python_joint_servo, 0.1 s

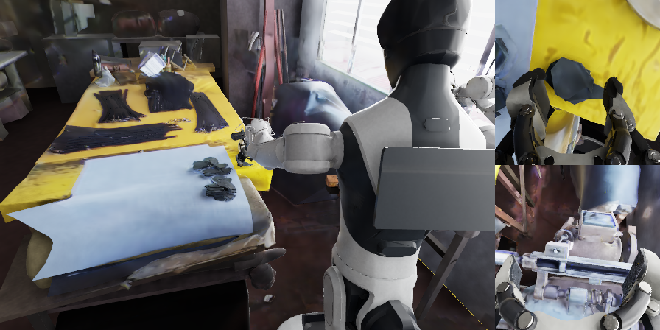R joints -67 -14 104 -121 -7 14 70, 458 -350 366, 78 22 -59, 27 -96 0, 120. L joints 23 -74 -56 -29 46 27 -52, 656 382 24, 43 23 -87, 47 -88 0, 61. Camera -663 422 780, 86 -3 -51, -4 -100 1
right.servo_j([-1.161, -0.248, 1.814, -2.111, -0.126, 0.239, 1.226])
right.gripper.move(0.120)
left.servo_j([0.408, -1.287, -0.976, -0.510, 0.809, 0.476, -0.910])
left.gripper.move(0.061)

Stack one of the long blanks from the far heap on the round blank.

left.servo_j([0.406, -1.288, -0.974, -0.505, 0.810, 0.475, -0.912])
